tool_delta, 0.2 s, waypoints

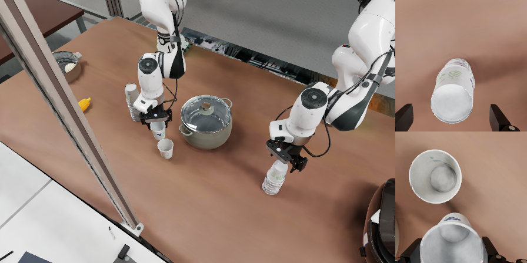R -189 973 770, -1 100 -1, -98 -2 -18, 72. L 318 885 523, 0 100 0, -63 0 78, 89. Camera 1090, 0 80 61, 100 1 0

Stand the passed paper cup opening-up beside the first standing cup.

R506502527500500500460 L502499520500500500501
